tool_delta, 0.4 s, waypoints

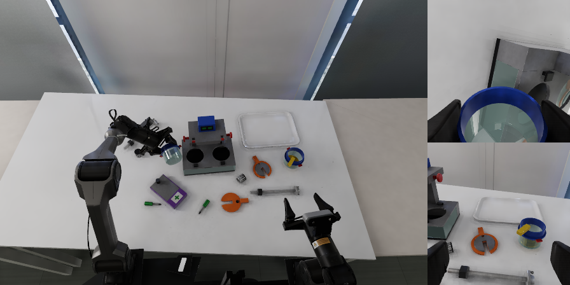R 280 753 279, -16 22 96, 99 -3 17, 91. L -173 871 547, 60 79 13, 75 -61 26, 70. Camera 960, 1 84 55, 100 -1 0

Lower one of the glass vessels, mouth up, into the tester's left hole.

R549507518495485515483 L418504473505506504488
